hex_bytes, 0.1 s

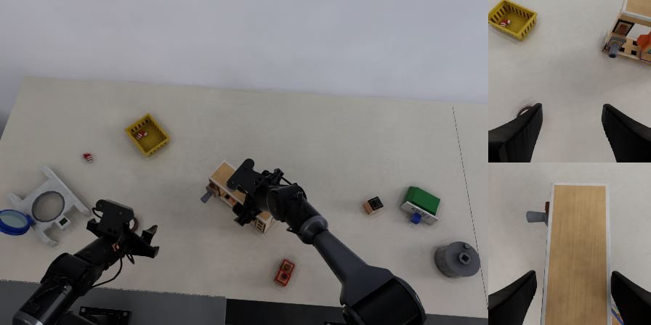R 13 846 264, -37 88 29, 62 0 78, 81. L -240 804 179, 24 79 57, 92 0 -38, 62. Camera 966, 0 92 39, 100 0 0

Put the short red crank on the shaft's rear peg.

7B780571D7EF7F08362F983C8A281E7A27B37009E9
